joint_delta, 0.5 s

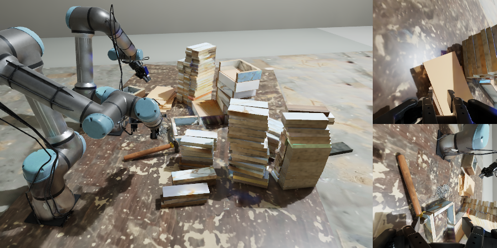R joints 85 -101 126 -100 -42 -19, 351 -3 224, -10 76 -64, -8 64 77, 77. L joints 174 -76 118 -131 -130 -157, 94 792 113, 64 -9 -76, 65 -46 60, 30. Camera 613 -978 819, -12 85 -51, 99 14 0

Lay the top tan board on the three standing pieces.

R500500500500500500499 L527595473484393447501
